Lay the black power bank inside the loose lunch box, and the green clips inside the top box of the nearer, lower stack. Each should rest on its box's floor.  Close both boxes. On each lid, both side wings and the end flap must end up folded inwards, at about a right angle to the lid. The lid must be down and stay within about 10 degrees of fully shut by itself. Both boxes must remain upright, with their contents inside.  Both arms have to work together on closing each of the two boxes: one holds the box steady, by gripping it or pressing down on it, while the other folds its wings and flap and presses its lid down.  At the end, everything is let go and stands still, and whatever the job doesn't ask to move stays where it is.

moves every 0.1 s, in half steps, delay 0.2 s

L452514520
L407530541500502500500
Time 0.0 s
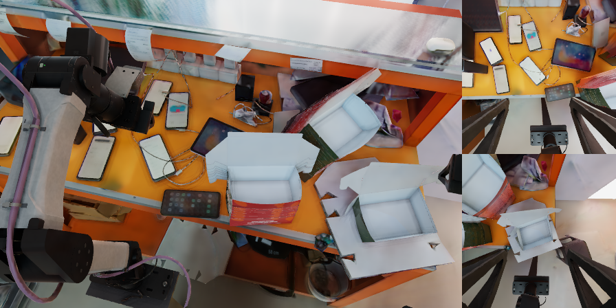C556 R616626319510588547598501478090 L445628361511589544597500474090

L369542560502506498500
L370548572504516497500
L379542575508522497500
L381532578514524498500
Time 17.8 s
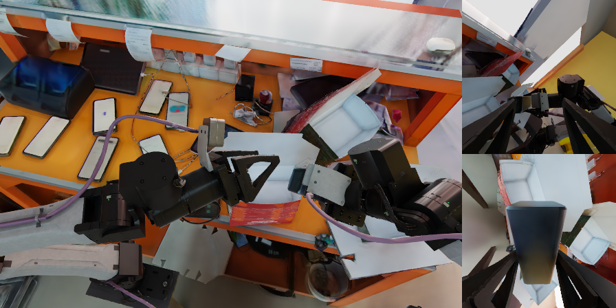C556 R553640321477580555541457580053 L516604319588502548535430438068

R550444515504598572490 L573590502571506597481
R552452513501602570490 L574568494584512600480
R554454513501602570490 L566558493592516597479
R554454515503602568490 L556548493595520594489
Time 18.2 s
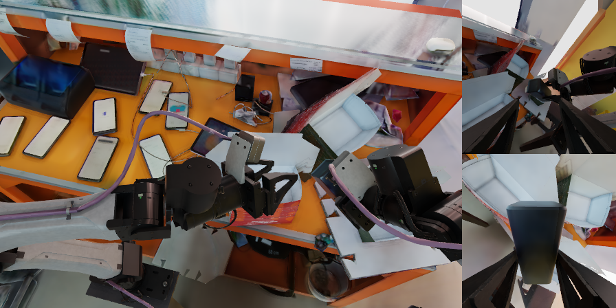C556 R565641321491581558582472551053 L529617318585524547553466422049

R552456515505600566490 L556558493596524596485
R549460518506598562490 L557568490596526598490
R543464522506594560490 L555576487594530599485
R542464527508594557490 L552576483594534599490
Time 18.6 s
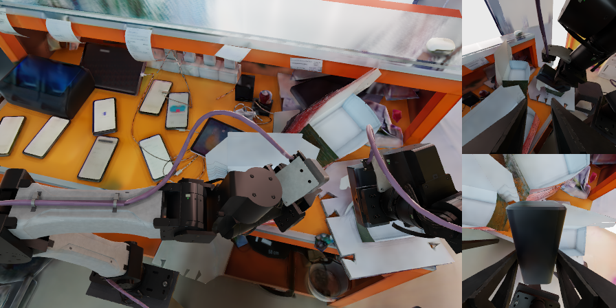C556 R579645319506586550600492501053 L542622315580535549542525413030

R544474530508596559490 L550578479594536599484
R546484530508598559490 L547578478594538599489
R549504532506596560490 L538578479585536592485
R549516534505594556490 L528574482578534584491
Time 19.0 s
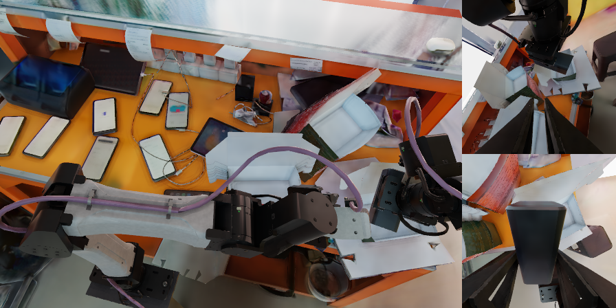C556 R592650318516592535586505449053 L555632309573545551504571430009

R544528541509588553490 L513558490562526568500
R542540545509584549490 L503544496548518554500
R535542548512572545490 L492528503531508538500
R529540549513564539490 L485522508520502528500
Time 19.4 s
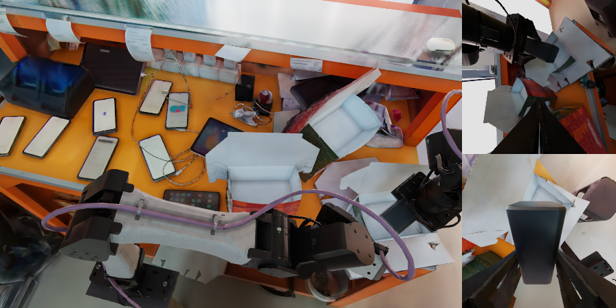C556 R606660318512598517547510412053 L561640305568551553469585458000

R515520549518548532490 L483520510513498520500
R505502550520536526490 L483518508508496517500
R492484547523520519490 L483520508506494515500
R484474545524510515490 L483520508504494514500
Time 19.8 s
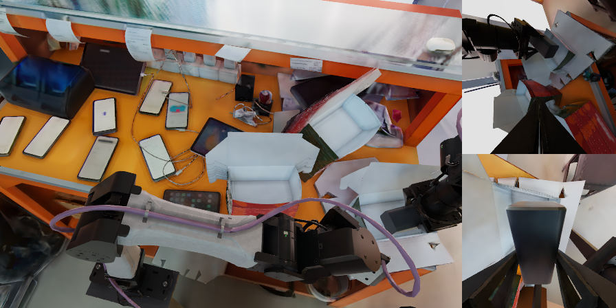C556 R613671319505599509516508402053 L562640305567551554463586465000

R479468543526502513490 L485518506504494514500
R479466541524500511490 L488516504501496510500
R481466539524500511490 L492510503501498506500
R481466537521500509490 L494506501
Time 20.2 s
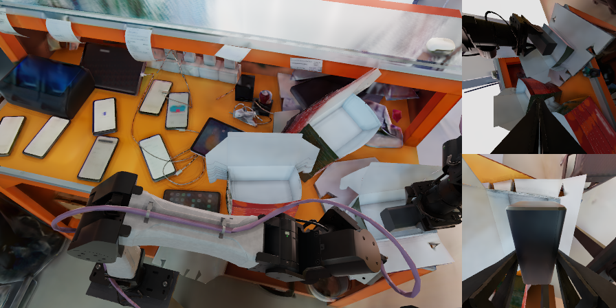C556 R613672319504600509512508401053 L560642306563553557460585466000

R482466535521498507490
R488468530519498506490
R493472523517498504490
R496482513510498501490
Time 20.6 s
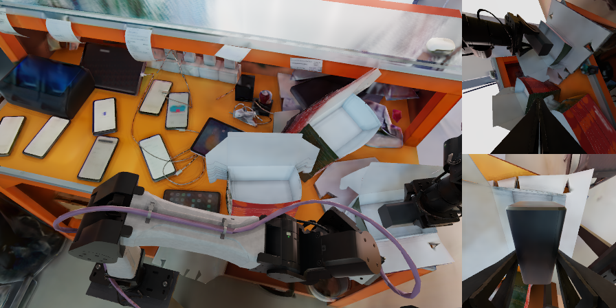C556 R612670322500599514510514402053 L560643306562554557459584466000

R497492506
hold
hold
hold
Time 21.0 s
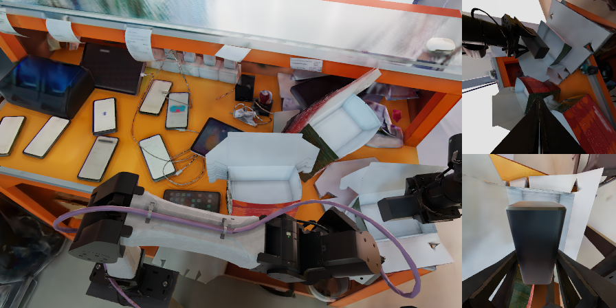C556 R611667324499598519510519402053 L559643306562554557459584466000

R499518504496500499490
R499536508492500497490
R500552512487500496490
R502568512481500492490 L502496500
R504574503481502492490 L502496500
R508572497483502492490 L502496500
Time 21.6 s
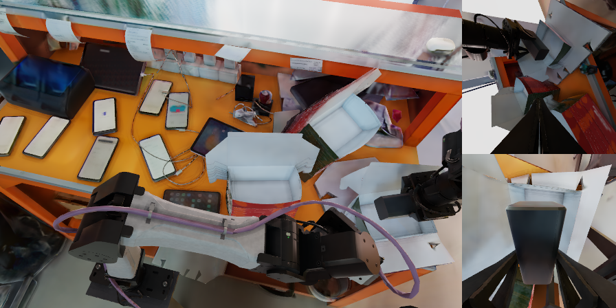C556 R610671327500599517512517402053 L559643306562554557458584466000

R509572491485504492490 L502496500
R509574489483504492490
R506562485485502494490
R506546483487502494490
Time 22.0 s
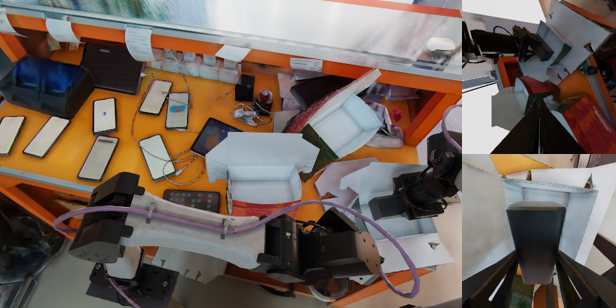C556 R610678329502599513512513402053 L560643306562554557459584466000

R506532481489502495490
R499530478489502495490
R493530475487502496490
R488532471485502496490
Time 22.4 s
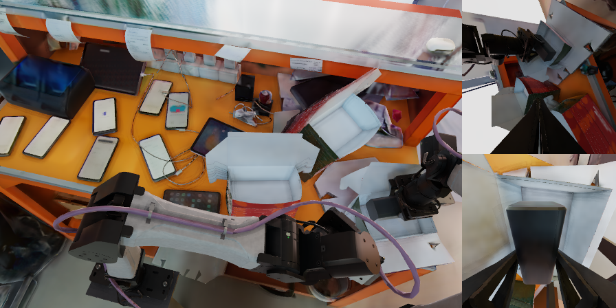C556 R610681330503599514512513402053 L559643306562554557459584466000

R486530472488502498490
R494528473488502498490
R500526472487502496490
R505528473488502502490
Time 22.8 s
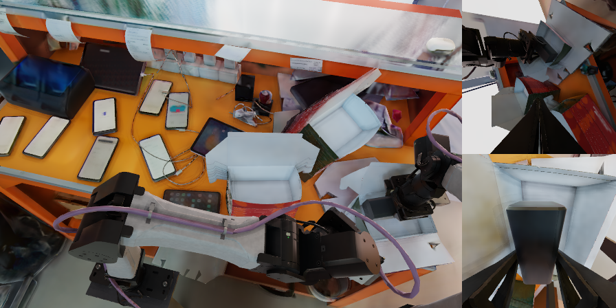C556 R607682330503599513512512402053 L559643306562554557459584466000

R507534475487500506490
R507538475487500510490
R505544475486498514490
R503546475486498516490
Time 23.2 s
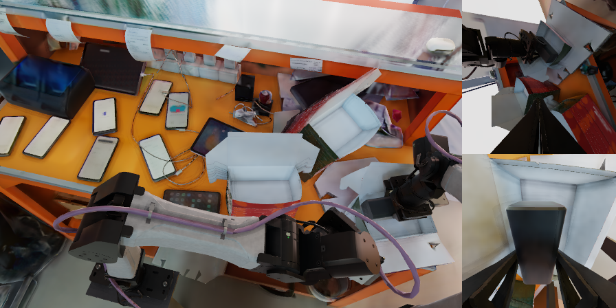C556 R608682330501599513512513401053 L560643306562554557459584466000

R501546476486496518490
R499538476488496514490
R497534476487496510490
R495532476487496506490
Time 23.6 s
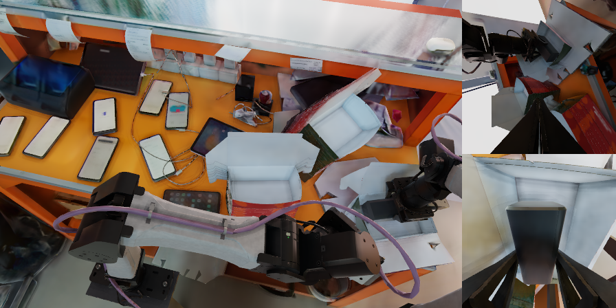C556 R609685329495599512510513401053 L560643306562554557459584466000

R495532476486496504490
R495532476486496504490
R497532476486496504490
R495532476486498504490
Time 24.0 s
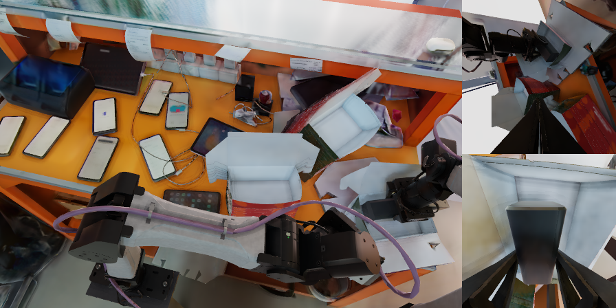C556 R609685330494599513511513401053 L560643306562554557459584466000

R495530476486498502490
R497528476486498500490
R497528476486498500490
R499528476486498500490
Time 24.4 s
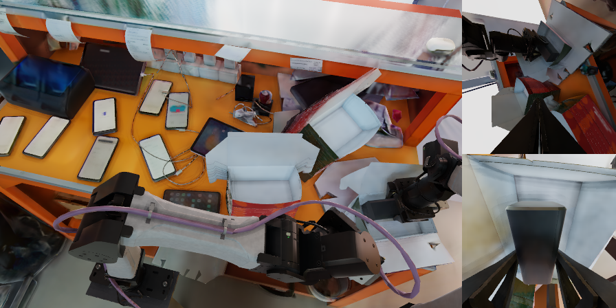C556 R609685330493599513511513401053 L560643306562554557459584465000

R497528476486498500490
R502512482482498515490
R506494487479496527490
R502494488481496527490
R498490484488496518490
R493488481493496511490
R497490480493496509490
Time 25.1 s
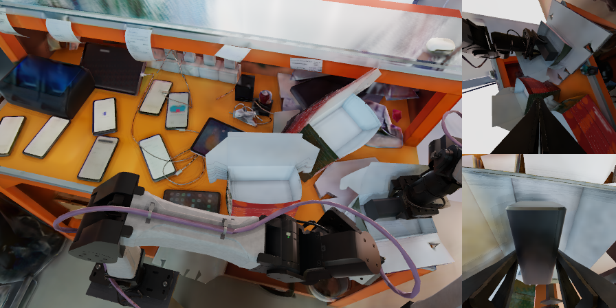C556 R612686331485599507510508401053 L560643306562554557459584466000

R506492485495498507490
R515492488495500507490
R511494489495500505490
R502496488495498505490
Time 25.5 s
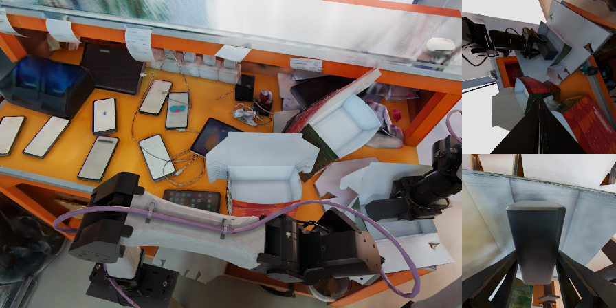C556 R613685330483598506512508401053 L560643306562554557459584466000

R492500487496498499490
R490506487495500495490
R492510485497502492490
R492514483496502488490
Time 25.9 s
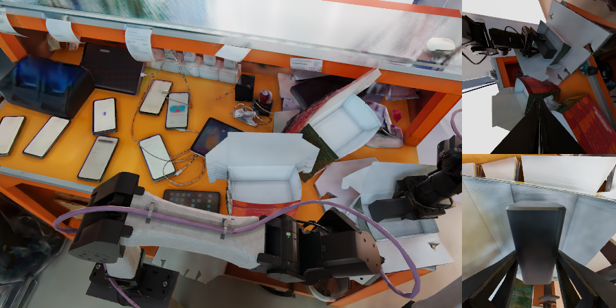C556 R614686330484598506512508401053 L560643306562554557459584466000

R492514483496504484490
R494506487500504484490
R496500488500504488490
R500496488501506492490
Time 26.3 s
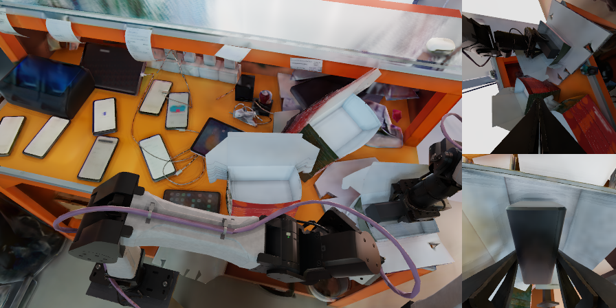C556 R613689329490599504514506401053 L560643306562554557459584466000

R501496490499504496490
R500494488
R500494488
R498494488
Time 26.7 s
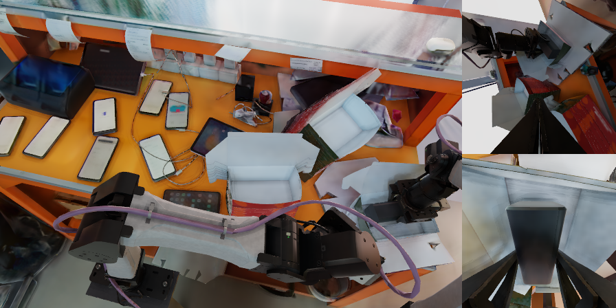C556 R613689329491599505513506401053 L560643306562554557459584466000

R500494488
R499494490
R499494494
R499496496
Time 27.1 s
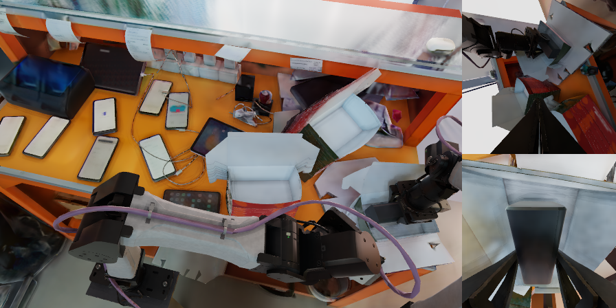C556 R613689328492600506512506401053 L560643306562554557459584466000

R497498496
R497498496
hold
hold
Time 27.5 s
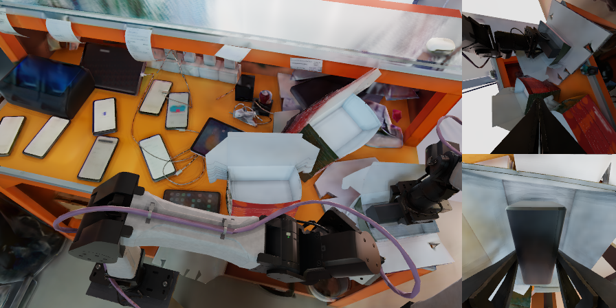C556 R613689328493600505512506401053 L560643306562554557459584466000

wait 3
R500502502
R500506502
R500506502
R500506502
R500506502500500500514
R500506502500500500514
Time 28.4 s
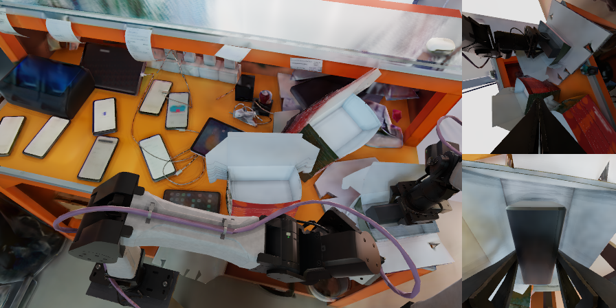C556 R613689328493600505512506401053 L560643306562553557459584466000

R500506502500500500513
R500508500
R498508498
R497508496
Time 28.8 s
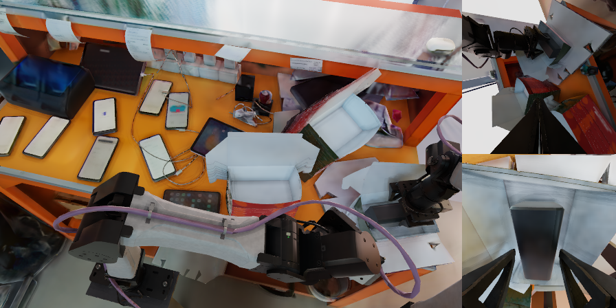C556 R613688328493600506512507401066 L560643306562553557459584466000

R499486494 L531518504
R501466492 L563534506500498500500
R503444492 L592554506
R505428493 L604578508501496504500
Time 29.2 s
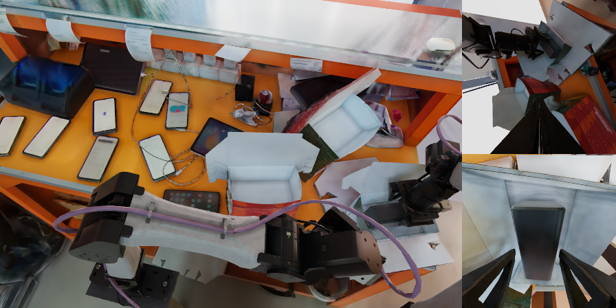C556 R613688328493600505512506401066 L563641306564552557460585466000

R516400482516500502500 L601584515501496506500
R526382464529500504500 L601574517
R532382486545494520488 L601566517500496500500
R531396520553486533488 L599566517
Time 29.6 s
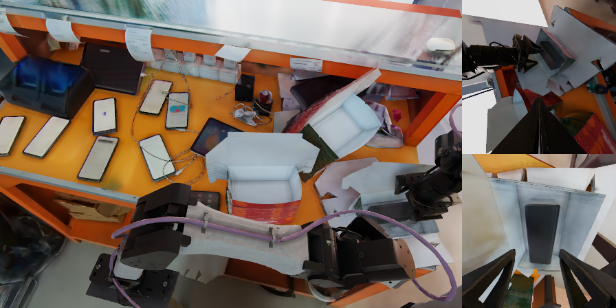C556 R615674328494599513511514402066 L579652306562554558459584465000

R522414556553480549481 L595576516
R510418575554478559487 L589584518501496506500
R504426576547484562488 L572596523499496508500
R497432569538488561494 L556604527499496510500
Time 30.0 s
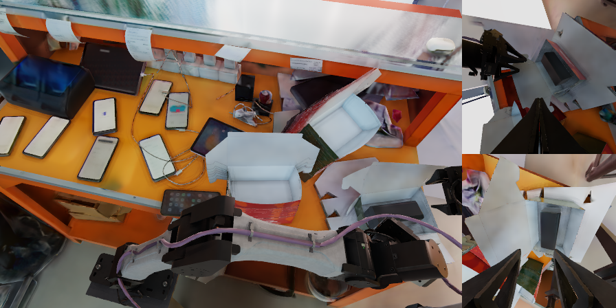C556 R623659332478590538507540409042 L596658308563551558463586465000

R489446552529492553500 L532606532500498512500
R489456538522494542500 L525600533500498512500
R487472520514496530500 L516584526501500510500
R491482511509496519500 L515568520501500506500
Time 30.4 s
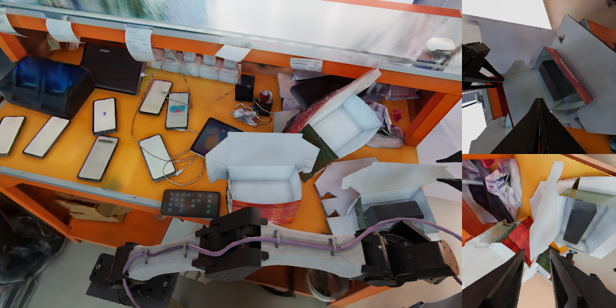C556 R625651341458576550498554416037 L604668311562552559462585464000

R495490507506496513500 L508552511
R499494506505498509500 L507542507
R501496506505498507500 L505538507
R501498506505498507500 L503538508
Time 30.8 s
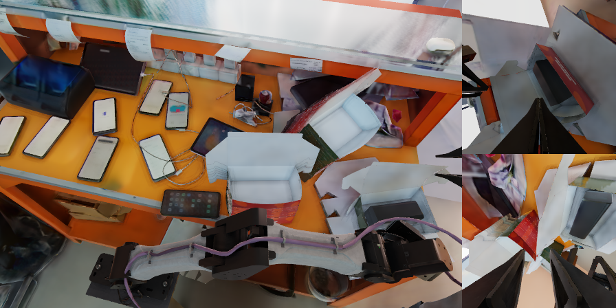C556 R623649342453572551496556417037 L605672313561553559461585464000

R503498504505498505500 L503540508
R503498504 L503540508
L501538508
L501528506
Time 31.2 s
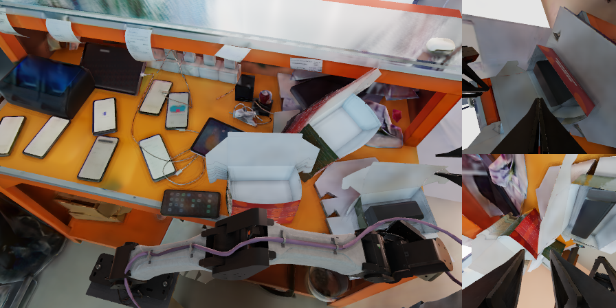C556 R624649342451570552495557418037 L605673313561553559461585464000

L500510502
hold
L502494498
L500494498
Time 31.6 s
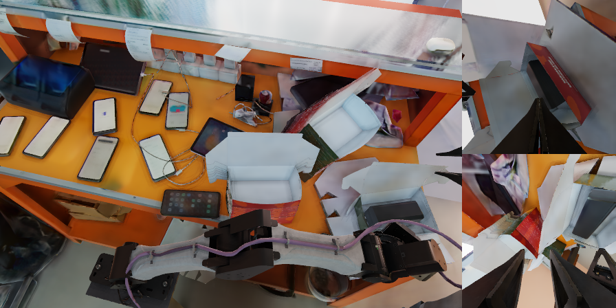C556 R624648343451569552495558419037 L605677314560554559460584464000

L500494498
L500494498
L500496500
L500496498
L500496498
L500496500
L500496500
L500496498
L500496498
L500496500
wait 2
L500496498
L500512500
L500524500
L502534500
L500542500
L498544500
